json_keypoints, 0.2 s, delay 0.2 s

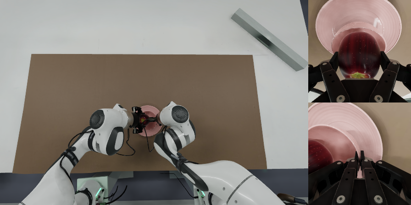R 473 -37 51, -2 24 -97, 7 -97 -24, 6. L 469 40 102, 2 -43 -90, 100 5 0, 73. Camera 444 -6 887, 16 -2 -99, 0 -100 2
{"right": {"points": [475.2, -64.8, 167.2, 472.0, -23.8, 53.7, 473.9, -49.2, 47.5]}, "left": {"points": [466.8, 92.2, 209.8, 516.0, 43.1, 101.4, 422.7, 37.9, 101.7]}}

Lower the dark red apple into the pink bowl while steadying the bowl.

{"right": {"points": [475.2, -67.0, 165.6, 472.3, -29.8, 51.1, 473.7, -49.4, 46.5]}, "left": {"points": [465.8, 78.8, 179.8, 496.1, 30.4, 71.0, 443.7, 26.4, 70.9]}}
